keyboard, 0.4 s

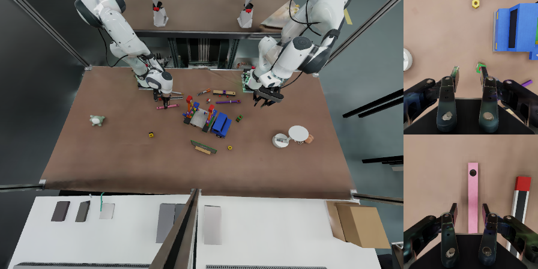R -328 1016 612, -28 96 -7, -17 2 99, 44. L 352 687 419, -9 98 -18, -90 0 44, 32. Camera 1053, 0 95 31, 100 0 0

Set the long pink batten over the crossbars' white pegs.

R> a1 f1
